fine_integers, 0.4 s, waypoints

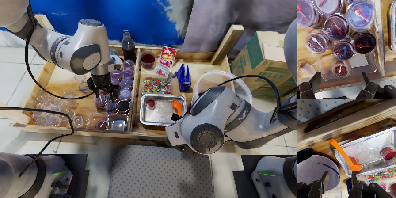R 219 -115 184, 41 -11 -90, 41 91 8, 46. L 331 253 184, -25 8 -96, -30 -95 0, 77. Camera 7 51 830, 45 0 -90, 0 -100 0
21880,-11501,18353,5850,26363,-239,4566,33090,25321,18436,-30403,4751,4090,7657

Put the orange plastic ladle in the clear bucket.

18261,-12262,14115,-423,27481,62,4329,33303,25164,18138,-30371,4716,3975,7735
